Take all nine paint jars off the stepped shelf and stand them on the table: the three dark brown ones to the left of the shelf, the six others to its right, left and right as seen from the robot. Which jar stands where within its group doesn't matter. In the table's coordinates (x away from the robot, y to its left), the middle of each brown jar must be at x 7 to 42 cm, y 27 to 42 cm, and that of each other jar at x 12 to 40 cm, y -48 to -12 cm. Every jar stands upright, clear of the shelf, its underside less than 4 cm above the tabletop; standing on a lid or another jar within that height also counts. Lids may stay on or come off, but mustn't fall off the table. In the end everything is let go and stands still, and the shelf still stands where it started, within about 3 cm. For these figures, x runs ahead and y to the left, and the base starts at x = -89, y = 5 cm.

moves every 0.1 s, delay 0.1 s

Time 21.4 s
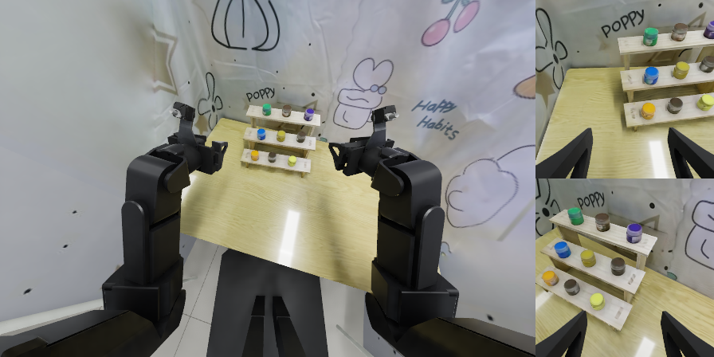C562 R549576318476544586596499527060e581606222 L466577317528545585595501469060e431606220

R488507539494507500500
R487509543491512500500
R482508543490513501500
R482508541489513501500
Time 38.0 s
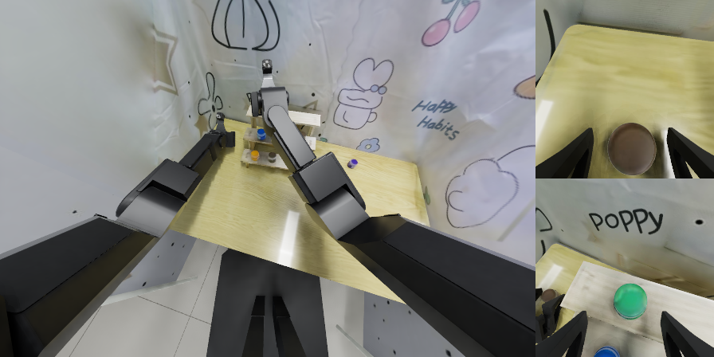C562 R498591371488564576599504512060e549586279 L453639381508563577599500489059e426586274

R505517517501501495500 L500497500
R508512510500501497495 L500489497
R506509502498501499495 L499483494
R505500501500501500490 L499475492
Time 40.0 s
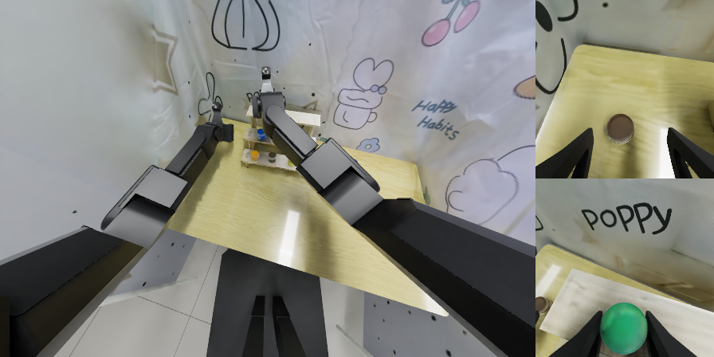C562 R498595375490564576599500512034e555580286 L454624375509564577599499488059e419587268

R502499501 L495498500
hold
hold
R500494498
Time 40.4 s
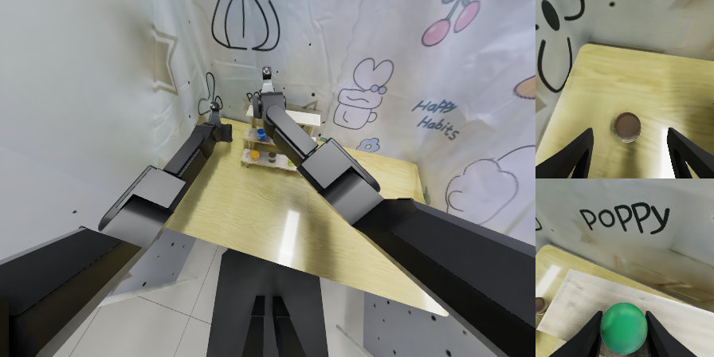C562 R499595376491564576599501512034e556579286 L453623375509564577599500489059e418587267

R500488496
R506478492
R511468490
R527466488503499500500
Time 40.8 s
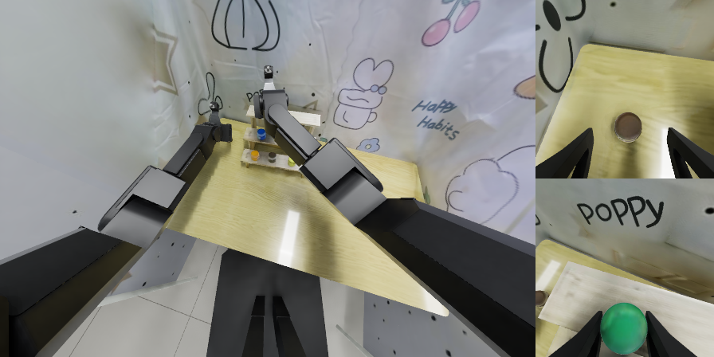C562 R502591372491567574599501511034e561579286 L453623375509564577599500489059e418587267

R539471485504499500500e543499495
R555481483504501500500
R560489481502503501500
R561497479501506502500
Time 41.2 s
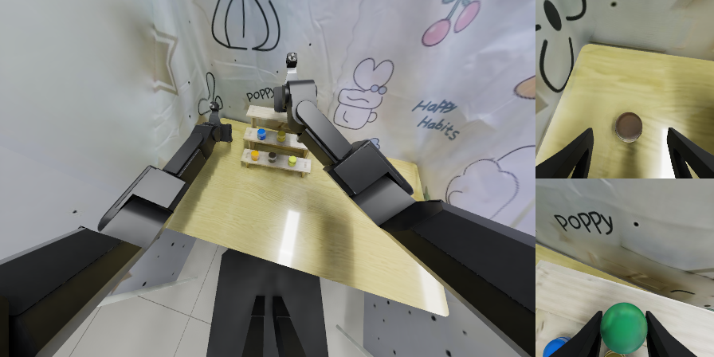C562 R522584366494565576600498509034e577579282 L453623375509564577599500489059e418587267

R563495480501508502500
R563495481501510501500
R564498482502512501500
R561511482502513501500
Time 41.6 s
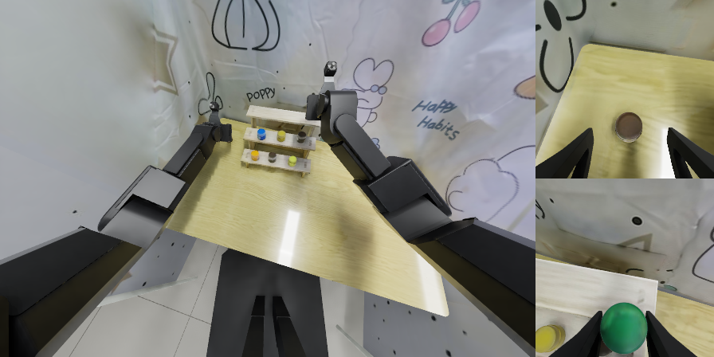C562 R548585359504565576600499495034e593582271 L453623375509564577599500489059e418587267

R560521482501513501500
R552535483500513500500
R546543486500512500500
R534556489499510501500
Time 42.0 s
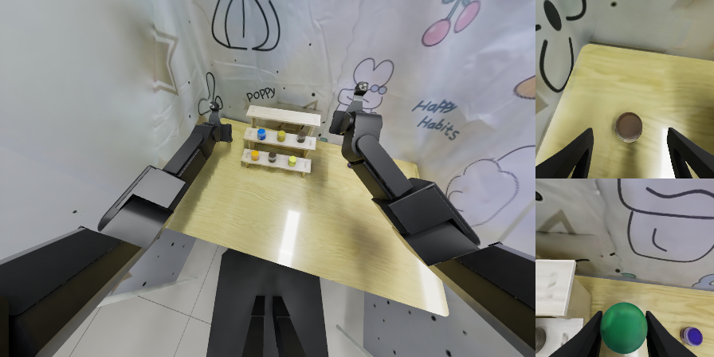C562 R568597353516562577598500479034e601587258 L453623375509564577599500489059e418587267

R532566490497509501500e490522466
R523570492496507501500e485521471
R512570493497505502500
R505559495497502501500
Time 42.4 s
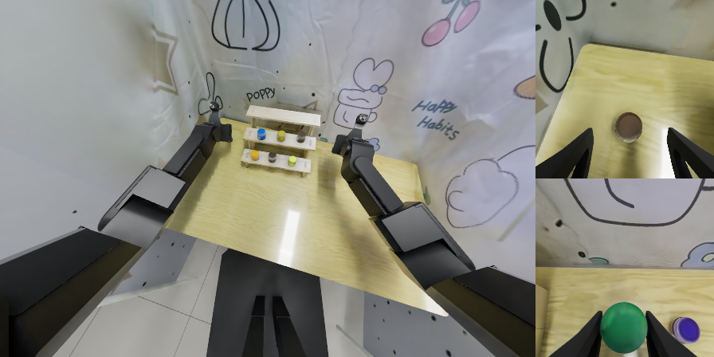C562 R577621351522562576596500471034e599593248 L453623375509564577599500489059e418587267

R506550495497502501500
R504535498
R501529497497502501500
R499521497
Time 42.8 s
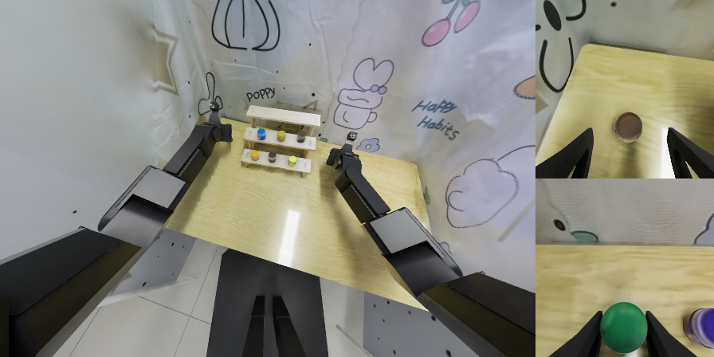C562 R579635350523563574596499471034e595596245 L453623375509564577599500489059e418587267

R499517498
R499510498
R498506498
R497503498
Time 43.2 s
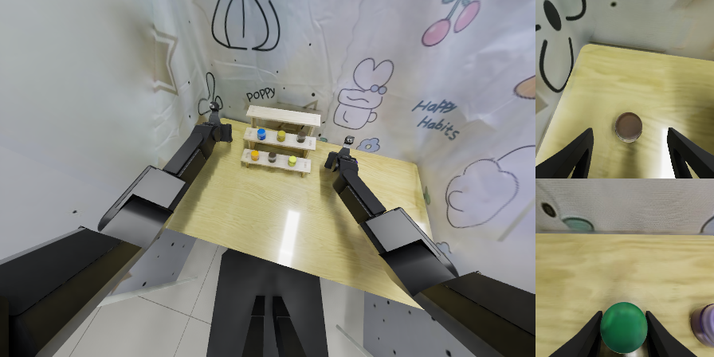C562 R579638350524564573595499470034e594597245 L453623375509564577599500489059e418587267

R497502498
R497503498
R498502499
hold
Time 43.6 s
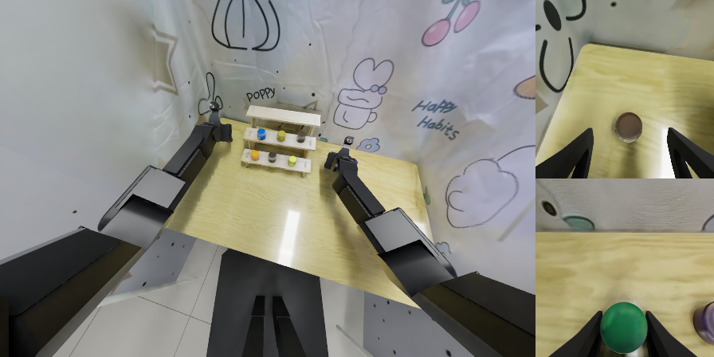C562 R578639350523564573595500470034e593597245 L453623375509564577599500489059e418587267

hold
hold
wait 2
R499499500500500500527
R500499500500500500527
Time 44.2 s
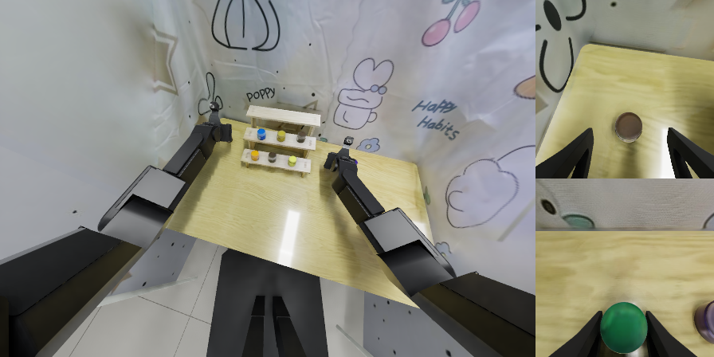C562 R578639350523564573595500470042e593597245 L453623375509564577599500489059e418587267

R500499500500500500518
hold
hold
hold
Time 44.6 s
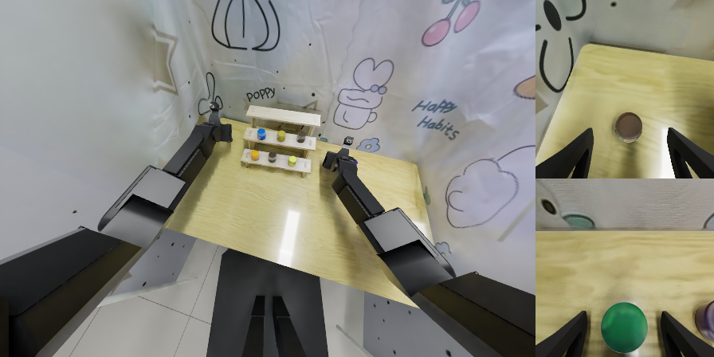C562 R578639350523564573595500470060e593597245 L453623375509564577599500489059e418587267

hold
R500494498
R499488496
R498476493
R496465492
R494452490503498499500
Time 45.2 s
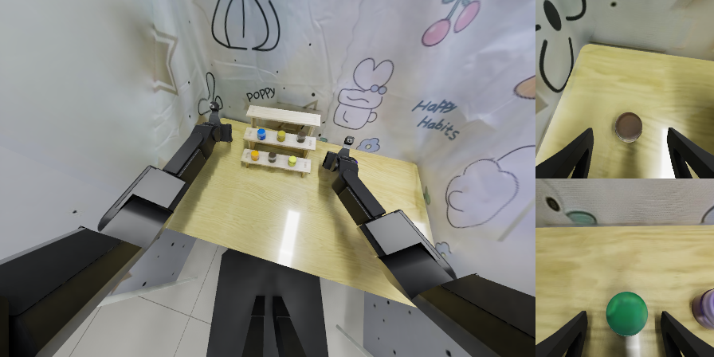C562 R577634347523566571595501468060e594597244 L453623375509564577599500489059e418587267

R490446487503497499500
R477439486504494499500
R468436486504492499500
R455440490504489500500
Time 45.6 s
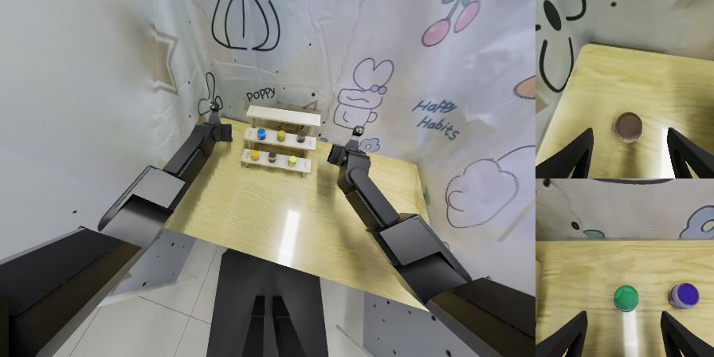C562 R572616339522567571596499471060e598595244 L453623375509564577599500489059e418587267

R448445495504487500500
R440454502505487500500e479500526
R433464505504488501500e467504527
R424481506501489503500
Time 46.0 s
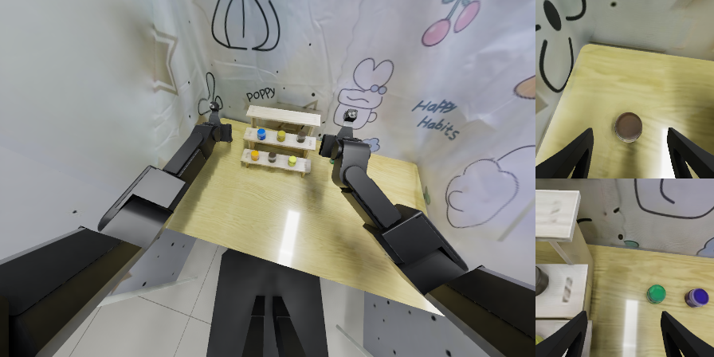C562 R552601338512566574599499484060e593595251 L453623375509564577599500489059e418587267

R427486511503490501500
R436495512501494499500
R440502511500497499500
R451501510
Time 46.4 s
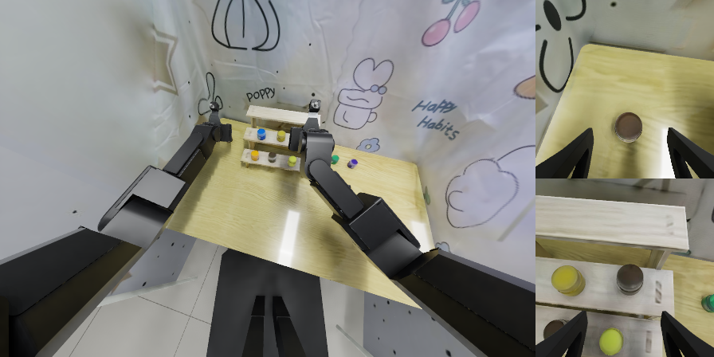C562 R526598343504565576600502493060e576597260 L453623375509564577599500489059e418587267

R462500508
R475499507
R480499506
R488497503
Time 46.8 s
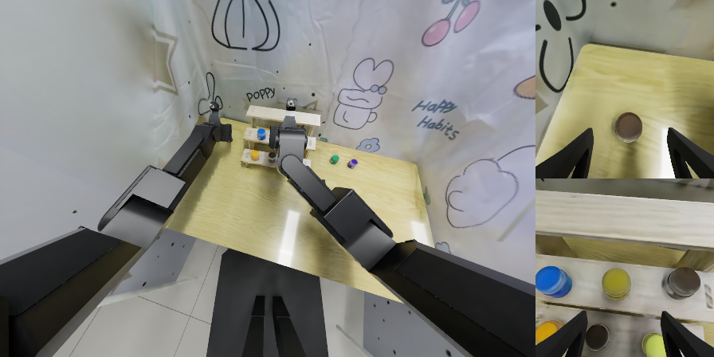C562 R515600345504565576600502493060e566597264 L453623375509564577599500489059e418587267

R494496502
R499495502
R499495502
R499495502
R499495502
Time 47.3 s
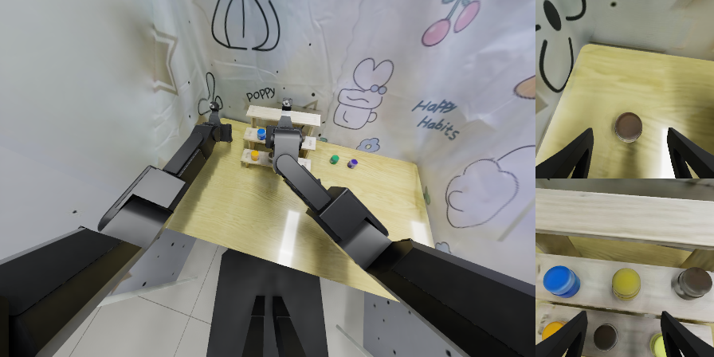C562 R513599345504565576600501494060e564597265 L453623375509564577599500489059e418587267

R500497502
R500498501
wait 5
R501507507
R502515514
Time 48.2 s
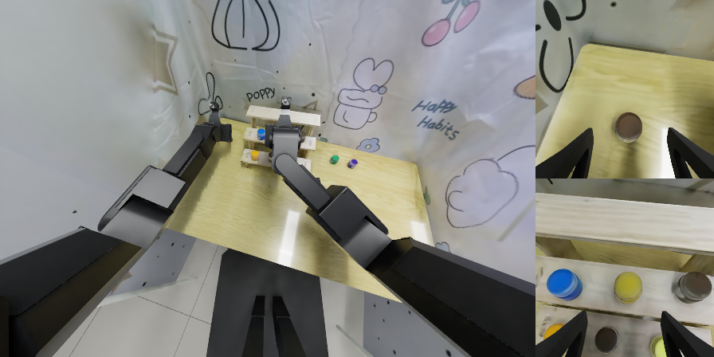C562 R513599347504563578600501494060e564596265 L453623375509564577599500489059e418587267

R504521516
R506518515
R505513514
R502510511
